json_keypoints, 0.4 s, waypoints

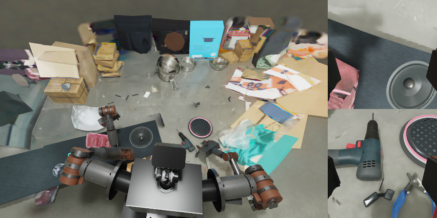R 416 -278 195, 58 44 -69, 62 -78 2, 72. L 468 455 357, 31 2 -95, 63 -76 19, 72. Camera -193 10 1540, 57 4 -82, 9 -100 2
{"right": {"points": [347.0, -331.6, 276.8, 387.6, -242.4, 193.7, 445.0, -314.3, 195.4]}, "left": {"points": [430.6, 452.3, 471.3, 496.4, 420.0, 365.8, 438.9, 489.7, 348.7]}}

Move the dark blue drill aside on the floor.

{"right": {"points": [354.5, -286.6, 132.6, 397.9, -191.8, 57.4, 456.2, -263.0, 57.6]}, "left": {"points": [430.6, 452.3, 471.4, 496.4, 419.9, 365.8, 439.0, 489.7, 348.7]}}
